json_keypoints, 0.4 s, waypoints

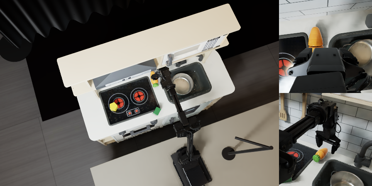R 420 -30 133, 19 -3 -98, -20 -98 -1, 51. Camera 65 238 1425, 24 -10 -97, -41 -91 0
{"arm": {"points": [397.1, -25.9, 251.0, 427.0, 5.0, 133.5, 412.6, -64.4, 132.9]}}

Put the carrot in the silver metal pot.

{"arm": {"points": [408.4, -5.1, 246.8, 436.4, 24.6, 128.4, 421.6, -45.5, 129.0]}}
